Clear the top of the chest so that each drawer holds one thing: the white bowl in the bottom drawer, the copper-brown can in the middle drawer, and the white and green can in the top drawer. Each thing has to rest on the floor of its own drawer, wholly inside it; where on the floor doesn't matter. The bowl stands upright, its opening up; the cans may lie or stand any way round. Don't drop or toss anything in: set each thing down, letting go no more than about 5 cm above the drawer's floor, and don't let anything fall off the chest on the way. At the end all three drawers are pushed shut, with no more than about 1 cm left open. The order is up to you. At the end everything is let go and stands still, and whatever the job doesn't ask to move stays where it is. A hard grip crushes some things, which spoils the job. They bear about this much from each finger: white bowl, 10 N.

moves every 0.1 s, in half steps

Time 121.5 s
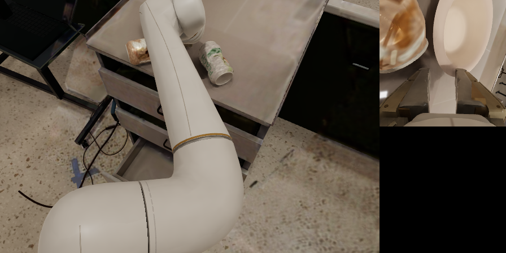C559 R500631404508574567492567427033e486583265

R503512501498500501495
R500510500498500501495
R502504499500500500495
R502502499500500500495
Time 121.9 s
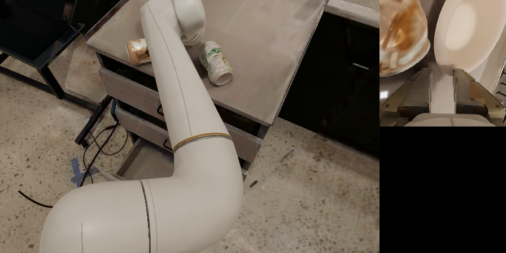C559 R500633404507574567492567426026e486584265

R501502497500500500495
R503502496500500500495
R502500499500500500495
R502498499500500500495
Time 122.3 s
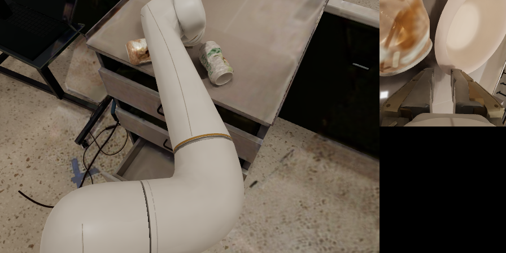C559 R500633404507574567492567426020e486584265

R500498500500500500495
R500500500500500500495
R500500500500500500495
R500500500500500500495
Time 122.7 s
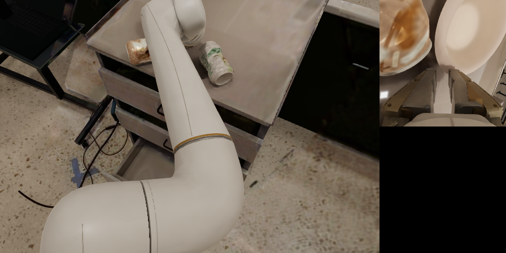C559 R500633404507574567492567426013e486584265

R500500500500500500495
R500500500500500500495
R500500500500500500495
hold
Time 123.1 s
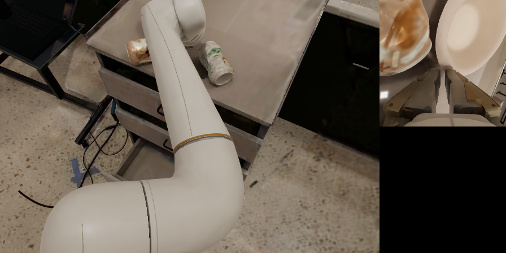C559 R500633404507574567492567426003e486584265

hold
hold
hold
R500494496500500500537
